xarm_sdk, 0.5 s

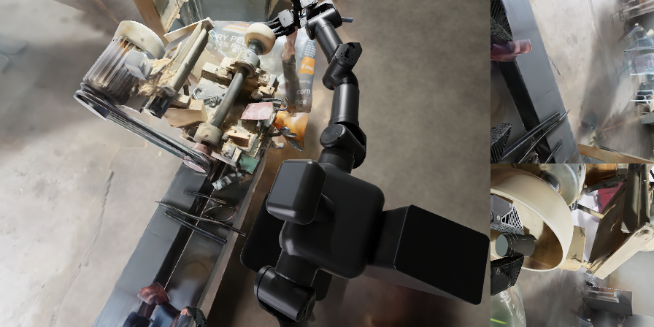R 454 -637 338, 70 63 -33, 67 -74 -1, 26. L 268 443 316, 75 -29 -60, -38 -92 -3, 95. Camera 147 159 1214, 13 -28 -95, -91 -41 0
right.set_servo_cartesian([454.4, -636.6, 337.6, -178.9, -70.7, 40.8])
right.set_gripper_position(233)
left.set_servo_cartesian([268.3, 442.9, 316.2, -177.0, -53.0, -25.0])
left.set_gripper_position(850)

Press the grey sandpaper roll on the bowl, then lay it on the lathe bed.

right.set_servo_cartesian([461.0, -633.1, 337.8, -179.4, -71.1, 41.4])
right.set_gripper_position(4)
